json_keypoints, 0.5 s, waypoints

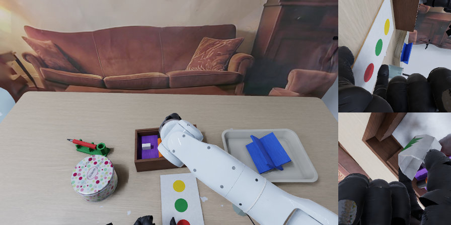R 517 -41 92, -1 0 -100, -100 -8 1, 37, tips 3 -125 192, 4 -171 194, -6 -136 119, 4 -134 105, 26 -135 103. L 259 18 36, 57 -31 -76, 7 -90 42, 58, tips -1 119 198, 8 190 197, -1 143 106, 14 142 90, 39 133 86. Camera 89 -14 686, 69 0 -73, -1 -100 -1
{"right": {"points": [517.6, -40.1, 211.8, 545.4, -38.3, 91.6, 488.3, -43.0, 92.0], "thumb": [3.4, -124.9, 192.2], "index": [3.6, -171.3, 194.5], "middle": [-5.7, -135.8, 118.8], "ring": [4.1, -134.5, 105.0], "little": [25.6, -135.4, 102.9]}, "left": {"points": [190.0, 55.3, 127.0, 261.5, -16.7, 52.2, 256.0, 53.5, 19.6], "thumb": [-1.0, 119.3, 197.7], "index": [7.6, 190.4, 197.0], "middle": [-1.5, 142.7, 106.0], "ring": [14.2, 142.4, 90.1], "little": [39.4, 133.1, 85.9]}}

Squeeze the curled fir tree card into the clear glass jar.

{"right": {"points": [519.0, -40.4, 265.3, 529.3, -39.3, 145.3, 509.4, -41.0, 145.3]}, "left": {"points": [189.9, 55.3, 127.0, 261.5, -17.8, 52.7, 255.9, 54.2, 19.1], "thumb": [-0.3, 119.7, 197.6], "index": [7.9, 190.0, 196.9]}}
